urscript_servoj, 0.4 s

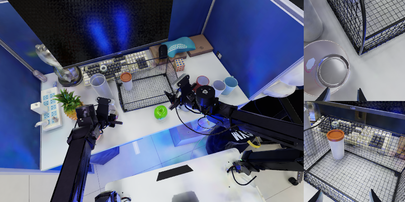R joints 37 82 51 14 5 0, 380 -43 221, 81 49 -32, 52 -85 1, 46. L joints -2 79 53 -25 16 20, 364 249 124, 57 -29 -77, -45 -90 1, 27. Camera 67 120 773, 44 -11 -89, -24 -97 0
servoj([0.6391, 1.4227, 0.8907, 0.2363, 0.0895, 0.0030]) # right
rq_move(121) # right
servoj([-0.0325, 1.3838, 0.9189, -0.4308, 0.2768, 0.3540]) # left
rq_move(177) # left

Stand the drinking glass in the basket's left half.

servoj([0.6137, 0.9533, 0.6811, -0.0260, 0.1413, 0.0188]) # right
rq_move(161) # right
servoj([-0.0376, 1.3861, 0.9213, -0.4237, 0.2722, 0.3606]) # left
